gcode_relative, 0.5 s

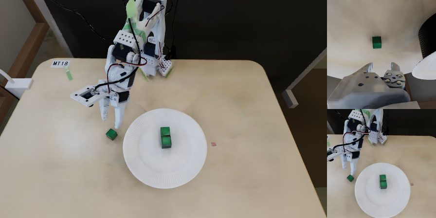R 229 -112 78, 54 -29 -79, 56 82 8, 32. Camera 441 -11 456, -54 6 -84, 5 100 4

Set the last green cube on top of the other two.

G91 G1 X-1.4 Y-2.4 Z-15.9 A0.5 B0.5 C-1.1 S34.0
